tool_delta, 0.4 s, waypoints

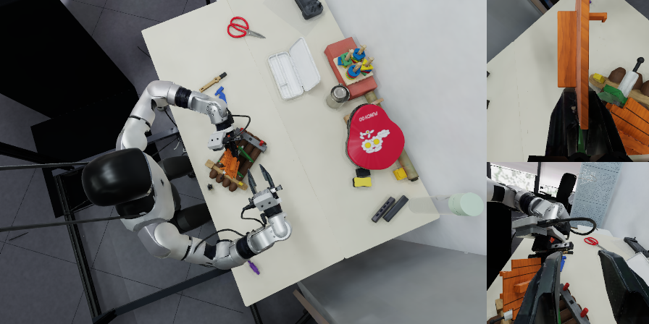R 34 744 116, -40 1 92, 89 -24 39, 31. L -26 874 175, 30 47 -83, -87 49 -3, 3. Camera 1040, 0 98 19, 100 0 0

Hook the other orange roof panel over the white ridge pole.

R500491500515491463501 L499502499490502511497
